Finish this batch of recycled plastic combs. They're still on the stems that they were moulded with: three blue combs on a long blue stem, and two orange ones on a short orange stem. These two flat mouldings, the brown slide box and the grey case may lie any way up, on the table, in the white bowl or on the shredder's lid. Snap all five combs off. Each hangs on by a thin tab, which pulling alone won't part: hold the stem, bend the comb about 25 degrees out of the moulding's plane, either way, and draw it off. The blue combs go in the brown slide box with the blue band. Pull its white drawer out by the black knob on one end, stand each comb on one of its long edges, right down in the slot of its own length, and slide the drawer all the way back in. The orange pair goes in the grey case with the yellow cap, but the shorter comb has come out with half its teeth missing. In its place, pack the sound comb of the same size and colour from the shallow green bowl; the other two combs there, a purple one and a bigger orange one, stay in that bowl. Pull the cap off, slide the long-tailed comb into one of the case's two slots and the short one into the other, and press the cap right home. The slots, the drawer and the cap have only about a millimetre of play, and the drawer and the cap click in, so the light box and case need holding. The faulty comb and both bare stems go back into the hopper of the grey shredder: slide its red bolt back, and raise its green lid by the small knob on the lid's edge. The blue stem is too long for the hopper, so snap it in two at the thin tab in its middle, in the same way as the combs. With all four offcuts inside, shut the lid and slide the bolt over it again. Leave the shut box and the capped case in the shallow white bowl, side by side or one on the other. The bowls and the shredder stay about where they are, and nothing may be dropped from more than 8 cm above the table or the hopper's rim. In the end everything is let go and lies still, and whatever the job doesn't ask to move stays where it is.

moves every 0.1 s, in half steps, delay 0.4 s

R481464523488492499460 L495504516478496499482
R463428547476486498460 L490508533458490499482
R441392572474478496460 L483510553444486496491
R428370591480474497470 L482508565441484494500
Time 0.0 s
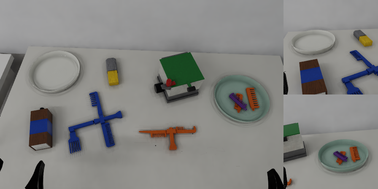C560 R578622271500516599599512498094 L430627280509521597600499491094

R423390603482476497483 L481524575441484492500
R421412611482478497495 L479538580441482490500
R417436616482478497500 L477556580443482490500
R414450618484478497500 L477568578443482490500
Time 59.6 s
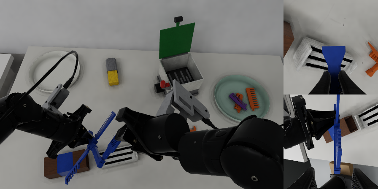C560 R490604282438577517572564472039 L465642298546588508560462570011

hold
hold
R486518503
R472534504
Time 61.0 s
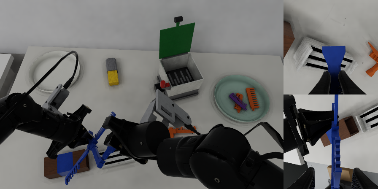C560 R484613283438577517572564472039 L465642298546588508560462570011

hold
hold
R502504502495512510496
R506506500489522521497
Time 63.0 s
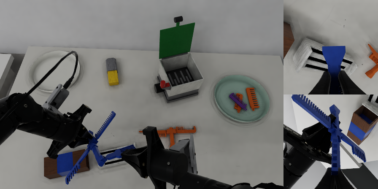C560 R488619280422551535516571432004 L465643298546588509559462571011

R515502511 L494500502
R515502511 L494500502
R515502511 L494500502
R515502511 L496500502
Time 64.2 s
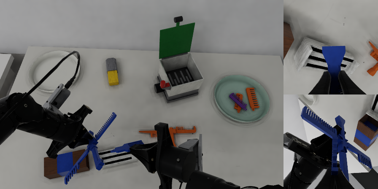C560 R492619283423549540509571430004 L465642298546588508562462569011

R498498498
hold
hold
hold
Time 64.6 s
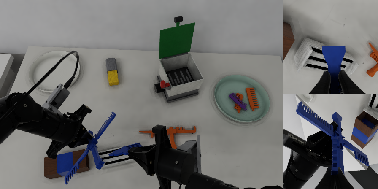C560 R492620282422549538511571430004 L465642298546588508561462570011

hold
hold
hold
R499538518485498491496 L472488534506482502490
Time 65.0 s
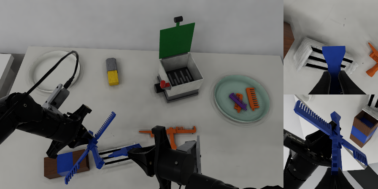C560 R491620281422550538511571430004 L465642298546588508560462570011

R498580534471494480496 L442474566512464503490
R493604541458490471496 L421472585514452505490
R489610539452486465496 L410476592516450507490
R474582532450488467496 L417488578513458507490
R462558527448492469496 L426500563509464507490
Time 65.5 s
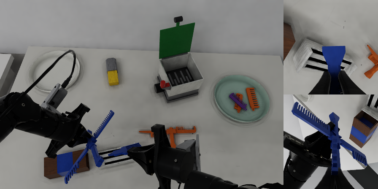C560 R491622283422552535513568428004 L463642300546588511556462574011

R457534515448502473496 L447506546505476508490
R458522505446512477496 L462506533504484506490
R474518496451520483496 L476500524504492506490
R485516485455522487496 L483498519506498506490
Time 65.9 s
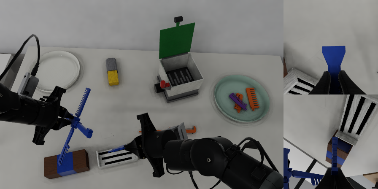C560 R487637291432572514528544415004 L450639312540588527535459584011

R495512480465518490496 L489496517506500506490
R501508480474514494496 L489496517506500506490
R503500482484508497496 L491496517506500506490
R503494482490504499496 L491496515506500506490
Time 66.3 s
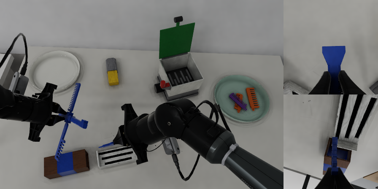C560 R481642295441581498527517405004 L445640315536588529527460587011

R503490484494502500496 L493496513504500506490
R503490484 L495498508
R503490484 L498498504
R503490484
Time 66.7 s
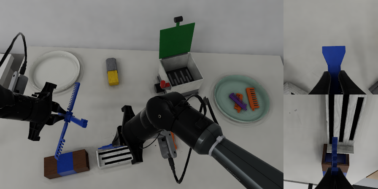C560 R480644294444583493521505402004 L445640316536588530527459587011

R505502482494502498496
R505514480494502496496
R503526482494500496496
R503532482494500496496
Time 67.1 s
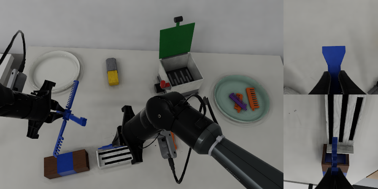C560 R480644294444583492520505402004 L444640317534589531528459587011

R501522490
R498514494
R496508496
R496508496
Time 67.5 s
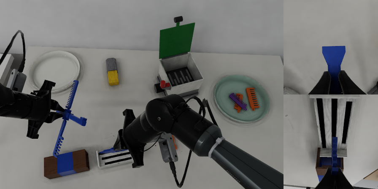C560 R481646292446583490520501402004 L444640317534589532528459587011

R496508496
R496508496
R498508496
R498506498
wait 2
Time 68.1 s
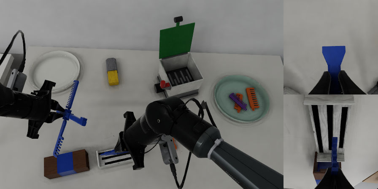C560 R481648291446584490519501402004 L444640317534589531528459587011

hold
hold
R502510494500498498496
R503524490502494496496
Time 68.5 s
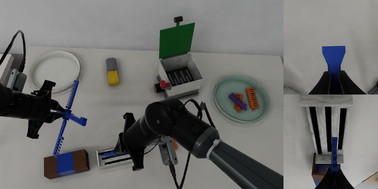C560 R481649291446584489520500402004 L444640317534589531528459587011

R505534488
R505538490
R504532494
R502524498
R502518498
R502518500
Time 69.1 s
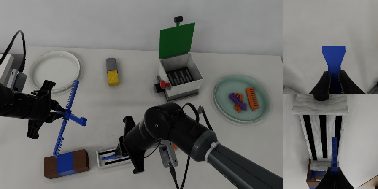C560 R481652289448584489522500402004 L444640317534589532528459587011

R502520500
R502522500
R502522500
R502522500
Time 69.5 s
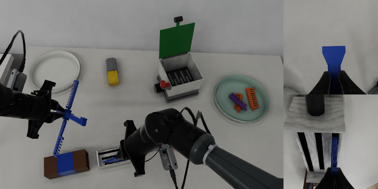C560 R482656289448584489522501402004 L444640317534589532528459587011

R506516500
R510512501
R512510499
R512510499
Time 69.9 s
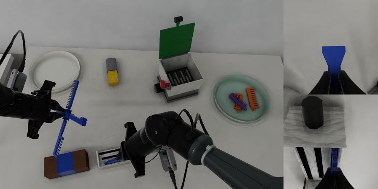C560 R482659289448584489522501402004 L444640317534589532528459587011

R512508499
R512508499
R510510499
R510508499
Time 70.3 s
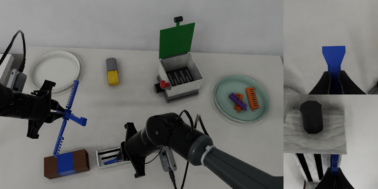C560 R482660289447584489522501402004 L444640317534589532528459587011

R510508499
R508508499
R506506500
hold
R498496500
R498496500
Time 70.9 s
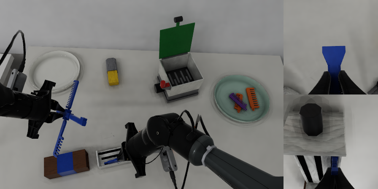C560 R482661289447584489522501402004 L444640317534589532528459587011

R498496500
R498496502
R498496502
R498496502
R496496502
R496496502
R498496502
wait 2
R498498500498502502514
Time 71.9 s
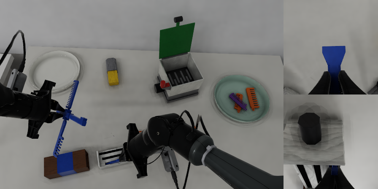C560 R483662289448585489522501402004 L444640317534589532528459587011

R498498500498502502506
hold
hold
hold
hold
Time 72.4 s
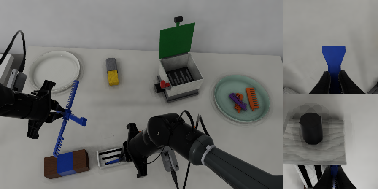C560 R483662289448585489522501402010 L444640317534589532528459587011

hold
R500472500502498500500 L533482478504516494490
R502444500 L565464454507530489490
R506406504514494503526 L599472427505540478490
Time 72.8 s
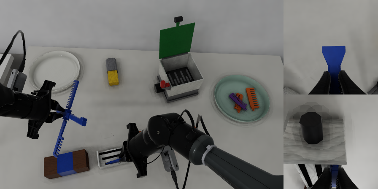C560 R483661289447584489522500402010 L444640317534589532528459587011

R511378509527490508526 L618494408496542468490
R515366513537484510513 L616522408490540465490
R517362517543482511500 L609538417488538467490
R521364515549478509500 L588542432490534475490
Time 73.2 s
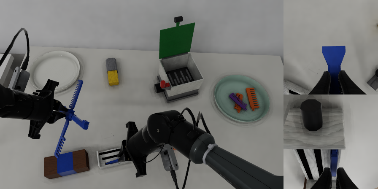C560 R483657289447584488522500402016 L449636314538586533535454582011

R525366514553476507500 L571542447493530480490
R527372512556474504500 L546536463493520488490
R529376514558474502500 L530528472493514492490
R527390516562470498500 L519518479492508495490
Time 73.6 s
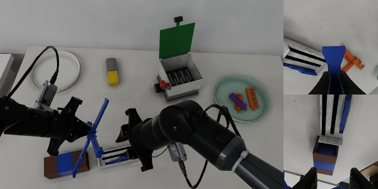C560 R485636290443582498529518406035 L467637302557579521545448573011

R523402521564466492500 L513514481492504495490
R512434525559464484500 L511512481490502495490
R502462530555462480500 L509512481490502495490
R488502535546460475500 L509512481487500493490
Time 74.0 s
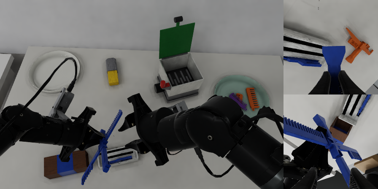C560 R489615289440579510542542420035 L473641298562577516551445566011

R478532538542460469500 L509510481487500493490
R468558538532462468500 L509508483490502495490
R466576538526464468500 L505504488494502496490
R472564534521472477500 L503502492
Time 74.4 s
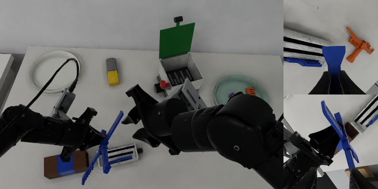C560 R492606291442580518560556443035 L473642298562577515551445566011

R476546530517480483500 L502502494
R482520525515488491500
R487502523514494497500
R491494519512496499500
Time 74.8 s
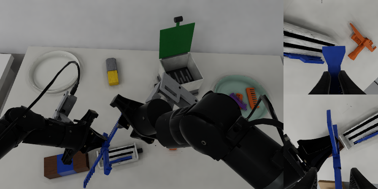C560 R489616293453587516579550464035 L474643296564576513550446568011

R491492519512498501500
R493494518512498501500
R493494518512498501500
R493494516510500501500
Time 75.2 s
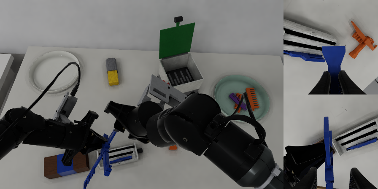C560 R488621294457589514584546470035 L474643296564576512550446568011

R493498513508500501500
R495498508
R498498504
hold
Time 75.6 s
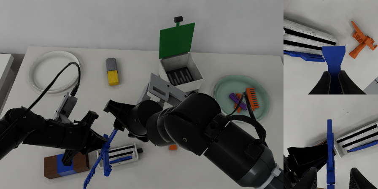C560 R487621295457589516584546472035 L474643296564576512550446568011

hold
hold
R492520503
R482538505
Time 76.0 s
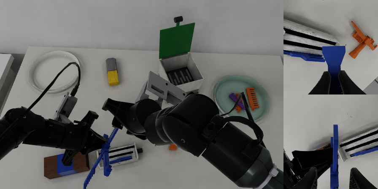C560 R486620297456588518584547473035 L474643296564576512550446568011

R476550508
R474554508
R482540505
R488524505
R494510502
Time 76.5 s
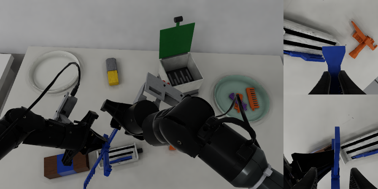C560 R485623297456588519584548474035 L474643296564576512550446568011

hold
R500500500500500500465
R500500498498500500465
R500500498498500500480
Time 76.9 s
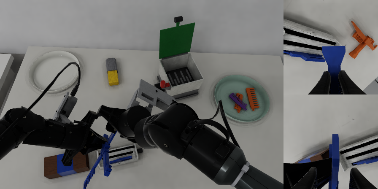C560 R482630298456588518584547474035 L474643296564576512550446568011

hold
hold
hold
R504502498497512512496
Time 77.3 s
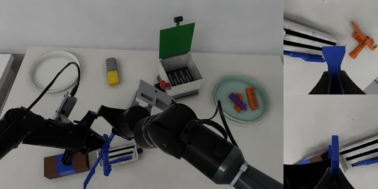C560 R482631298457588518584547474004 L474643296564576512550446568011

R508504495493524522496
R512506497490532533496
R514506497488536537496
R512506497488536537496 L502496502
R512506495488538537496 L502496502
R510506495488538537496 L502496502
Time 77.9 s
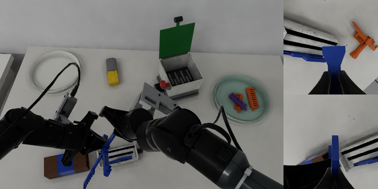C560 R482631298453586520580552468004 L474643295564576512550447568011

R508506495491538539496
R512504497492534537496 L500496502
R516502501492530533496
R514500503496524524496
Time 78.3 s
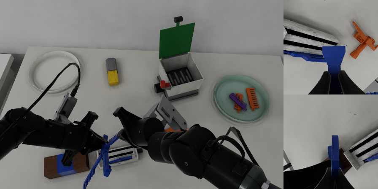C560 R485633296442577526561562451004 L474643295564576512550447568011

R516498507499516516496
R519496509501512510496
R521498511501510508496
R525498512499510508496 L496500504
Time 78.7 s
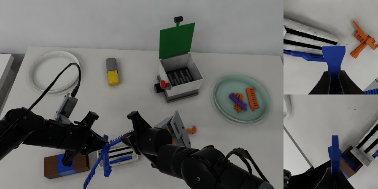C560 R487635295434568533538568437004 L474643295564576511551447568011

R527500514500510506496 L496502504
R523500515500510504496 L496502504
R521500515502508502496 L494504502
R512510503 L496504502
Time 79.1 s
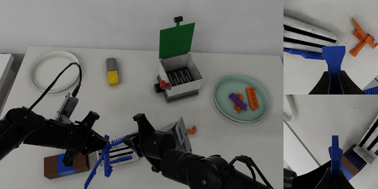C560 R488635294432564535531569434004 L475643295565575511550447568011

R506506502
R504502502
R504502502
R504502502
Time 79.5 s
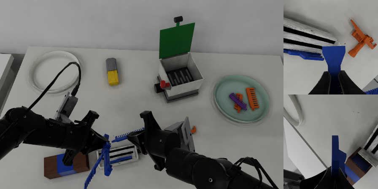C560 R490634296432562539525570433004 L475643296565575512550446568011

hold
hold
hold
hold
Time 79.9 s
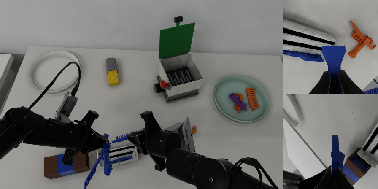C560 R491635296432562539525570433004 L475643296565575512550446568011

R478494503480498505496 L480494463502492498490
R456486507463496510496 L459486427508484497490
R448494503448496507496 L459490402503478490490
R452512495444496502496 L471496400499474484490
R459532487441500494496 L488506409490474477490
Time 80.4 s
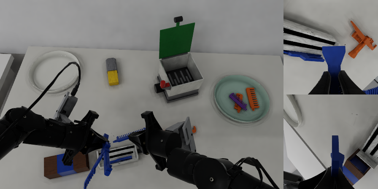C560 R491635296432562539525570433004 L474643295564576512550446568011

R465540482439502490496 L500514414484474473490
R473544482439504486496 L508514433480478473490
R481544481441506484496 L511512451482484477490
R489540481449506481496 L510506473485490483490
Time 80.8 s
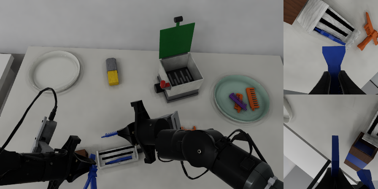C560 R483633298429567522523552418004 L467642279565573523540442571011

R495534480457506483496 L511502485487494487490
R499522482467504484496 L510500493489496491490
R503514482473504488496 L510498495491498493490
R503504482482502493496 L510498495491498493490
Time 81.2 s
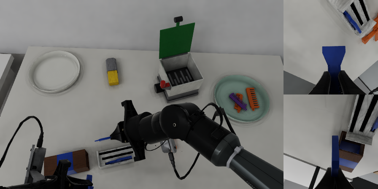C560 R479640298435576503523524406004 L467644269569567527525442578011

R503498482486500497496 L508500495489498493490
R503496482490500499496 L508500497489498493490
R501494482490500499496 L508500495491500493490
R501494482490500499496 L506500498494500494490
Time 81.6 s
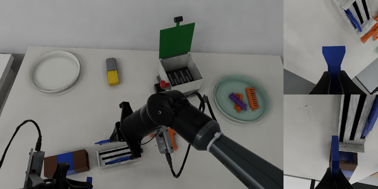C560 R478645298441581493522508403004 L467644268570566528523442578011

R501494482490500501496 L504500498
R503506482492500499496
R503518484494500498496
R503528484492500497496
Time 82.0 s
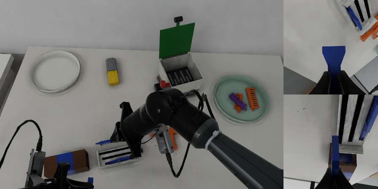C560 R478645297442581492522506403004 L467644268571565527521444580011

R501534482492500497496
R497524486
R497516488
R495510490
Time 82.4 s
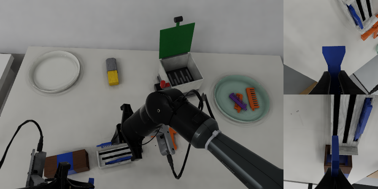C560 R479646296443582490522503402004 L468644268572564526521444580011

R493506490
R493506490
R493506490
R495506492
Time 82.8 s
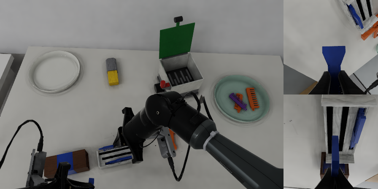C560 R480649295444582488521501402004 L468644267572564526521444580011

R498504496
hold
hold
hold
hold
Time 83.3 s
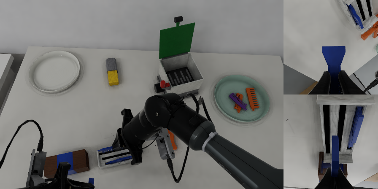C560 R479650294444582488522500402004 L468644268572564526521444580011

R502514496
R504526494
R503534492
R502532494
R500520496
R500514498
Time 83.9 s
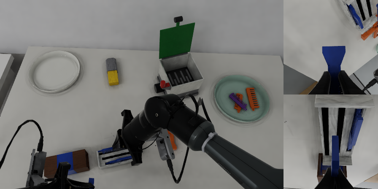C560 R479651294444582487522500402004 L468644267572564526521444580011

R500514498
R500516498
R500518500
R504518500
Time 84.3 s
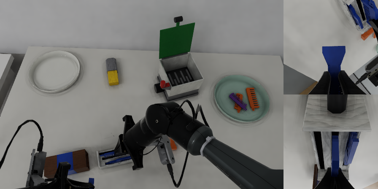C560 R480656292444582487522500402004 L468644268572564526521444580011

R508516501
R508510501
R506512502
R504514504
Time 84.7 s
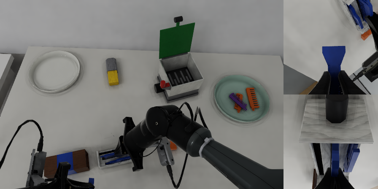C560 R480659292444582488522500402004 L468644268572564526521444580011

R504512504
R504508504
R506502502
R504500502
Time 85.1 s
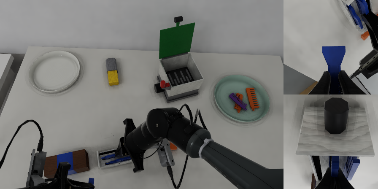C560 R480661292444582487522500403004 L468644268572564526521444580011

R504500502
R504498502
hold
hold
